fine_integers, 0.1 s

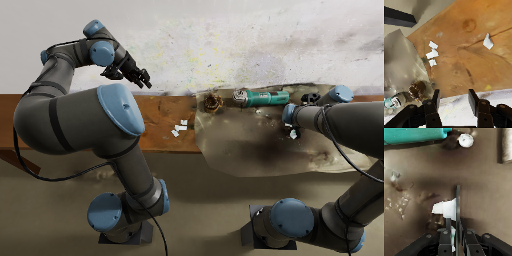R 461 -486 20, 17 13 -98, 3 -99 -12, 15. L 550 247 204, -6 -42 -90, 38 83 -41, 51. Camera -134 1 953, 52 3 -85, 3 -100 -1
46116,-48581,1956,-30058,-337,-2597,1539,54986,24726,20395,6043,29753,-6789,5065

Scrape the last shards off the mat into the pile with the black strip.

46086,-46985,2054,-30069,-250,-2618,2004,54985,24723,20399,6047,29753,-6771,5038
